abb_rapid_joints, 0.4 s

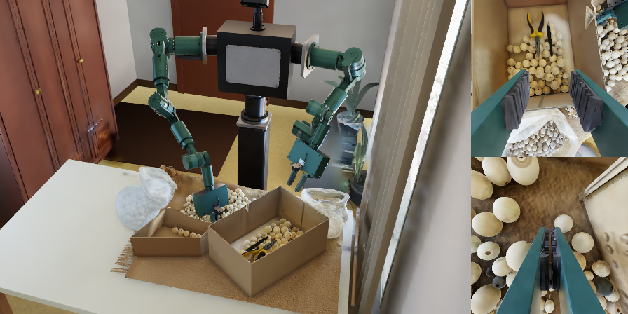R joints -35 96 23 -24 48 48 -13, 523 -37 35, 28 21 -94, 85 -51 14, 4. L joints 42 108 -98 -102 7 123 29, 465 265 263, 34 -32 -88, -68 -73 1, 40. Camera 1853 384 1335, -80 -20 -56, -24 97 0
T_ROB_R: MoveAbsJ [-34.6,96.0,23.4,-24.1,48.4,48.3,-13.0], vmax, fine, tool0;
T_ROB_R: g_MoveTo 3.5;
T_ROB_L: MoveAbsJ [42.1,107.5,-98.0,-102.0,6.7,123.1,28.8], vmax, fine, tool0;
T_ROB_L: g_MoveTo 39.8;

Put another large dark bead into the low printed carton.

T_ROB_R: MoveAbsJ [-35.0,98.0,25.3,-18.8,48.3,45.8,-16.4], vmax, fine, tool0;
T_ROB_R: g_MoveTo 1.8;
T_ROB_L: MoveAbsJ [42.2,107.6,-97.9,-101.7,6.8,123.2,28.9], vmax, fine, tool0;
T_ROB_L: g_MoveTo 40.2;
